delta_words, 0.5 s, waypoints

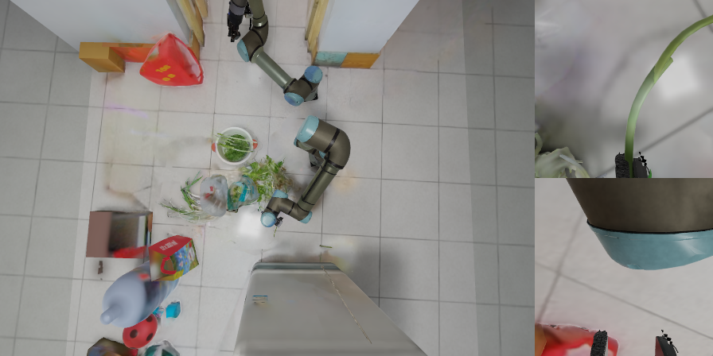R -208 1110 891, -32 94 -12, 37 1 -93, 32. L 5 1325 -127, 1 100 0, -58 1 -81, 4. Camera 1446, 0 100 7, 100 0 0

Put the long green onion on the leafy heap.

R right 0 close 1 L left 50 down 26 away 239 tipaway 0 close 1
